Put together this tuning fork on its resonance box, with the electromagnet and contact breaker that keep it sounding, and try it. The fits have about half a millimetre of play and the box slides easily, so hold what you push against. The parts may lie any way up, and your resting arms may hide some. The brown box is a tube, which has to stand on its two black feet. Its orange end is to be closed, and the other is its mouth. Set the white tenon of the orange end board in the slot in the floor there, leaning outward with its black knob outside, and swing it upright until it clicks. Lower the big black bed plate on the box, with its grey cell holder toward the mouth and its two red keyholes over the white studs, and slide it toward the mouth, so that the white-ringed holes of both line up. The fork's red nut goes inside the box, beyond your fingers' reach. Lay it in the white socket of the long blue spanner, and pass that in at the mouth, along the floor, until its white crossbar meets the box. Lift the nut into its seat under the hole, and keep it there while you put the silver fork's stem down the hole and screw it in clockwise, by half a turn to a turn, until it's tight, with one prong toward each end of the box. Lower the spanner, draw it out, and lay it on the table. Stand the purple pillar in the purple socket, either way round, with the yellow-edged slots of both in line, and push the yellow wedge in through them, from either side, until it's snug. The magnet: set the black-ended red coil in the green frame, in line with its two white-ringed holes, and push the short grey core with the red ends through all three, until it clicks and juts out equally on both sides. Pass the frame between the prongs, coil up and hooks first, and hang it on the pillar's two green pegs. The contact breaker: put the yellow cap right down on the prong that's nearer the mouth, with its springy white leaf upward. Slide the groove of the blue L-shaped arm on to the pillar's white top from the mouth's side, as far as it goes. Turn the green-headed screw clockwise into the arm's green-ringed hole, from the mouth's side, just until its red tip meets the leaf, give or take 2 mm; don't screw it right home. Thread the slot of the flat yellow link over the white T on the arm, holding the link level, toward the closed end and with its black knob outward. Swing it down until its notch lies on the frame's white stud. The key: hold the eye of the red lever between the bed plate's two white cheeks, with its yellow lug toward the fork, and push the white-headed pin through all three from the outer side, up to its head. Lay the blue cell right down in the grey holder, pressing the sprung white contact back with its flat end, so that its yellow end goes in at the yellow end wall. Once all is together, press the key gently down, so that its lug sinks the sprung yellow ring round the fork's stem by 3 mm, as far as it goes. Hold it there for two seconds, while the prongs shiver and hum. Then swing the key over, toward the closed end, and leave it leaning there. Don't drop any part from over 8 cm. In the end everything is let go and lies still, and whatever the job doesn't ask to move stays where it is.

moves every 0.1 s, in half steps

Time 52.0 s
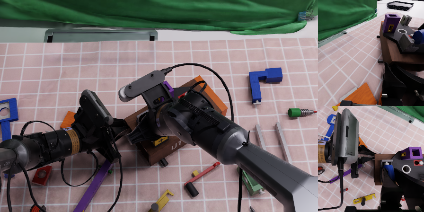C560 R495690348473588540583500555023 L482706354571550549556501417007

R494500504508500505490
R494498502508500505490
R494498500513500507490
R496498500517500511490
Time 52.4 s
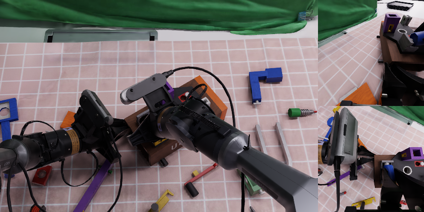C560 R495692348471585545584499555023 L482706354571550549556501417007

R496498502519500513490
R494500502519500513490
R496500500517500511490
R496496498515500511490
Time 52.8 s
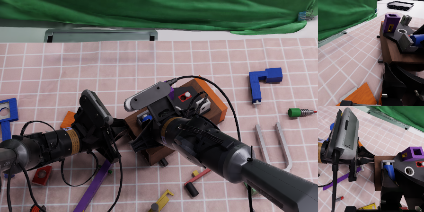C560 R495693348467579552584499555023 L482706354571550549556501417007

R496498498511500509490
R496500498511500509490
R496502498509500507490
R498506496509498507490
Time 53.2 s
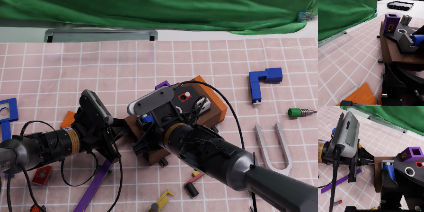C560 R495693348464574557584499554023 L481706354571550550556501417007

R498508496508498505490
R498510496509500507490
R498508496504500504490
R500508496
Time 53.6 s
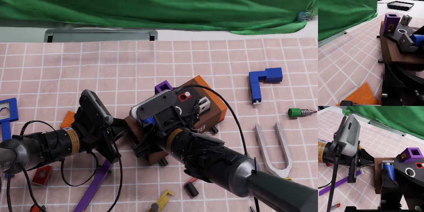C560 R495693349461569561584499555023 L481706354571550550556501417007

R502508496
R500508494
R500508494
R500508494
R502508496
R502508496
R502508496
R502506496
R502506496
R502506496
R502506496
R502506498
R502506498500500500514 L500500500500500500540
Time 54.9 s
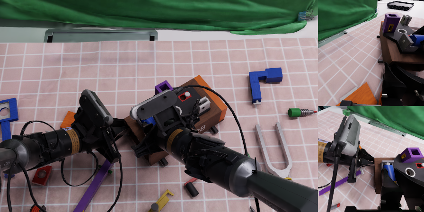C560 R495693349461569561584500555024 L481706354571550550556501417012

R500506498500500500512 L500500500500500500540
R500506498500500500508 L500500500500500500537
R496490504 L500500500500500500518
R496488506 L500500500500500500505
